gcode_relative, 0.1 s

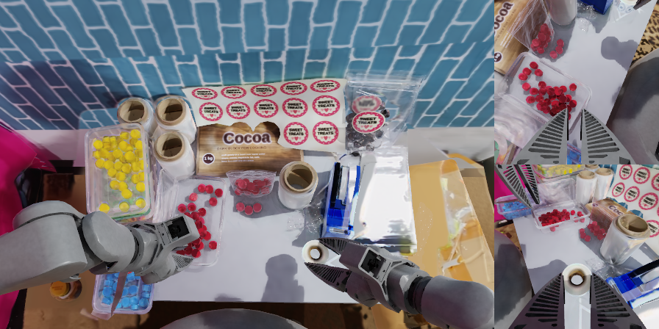R 444 -184 94, 36 54 -76, 86 -52 4, 46. L 448 93 96, 12 -20 -97, -91 -42 -2, 22. Base. Camera 314 -75 954, 36 4 -93, 0 -100 -4

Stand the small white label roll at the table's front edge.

T1 G91 G1 X-14.8 Y-5.0 Z-18.9 A-0.1 B1.5 C0.3 S41.0
T2 G91 G1 X7.6 Y-6.1 Z-1.2 A1.2 B0.2 C-1.2 S23.2
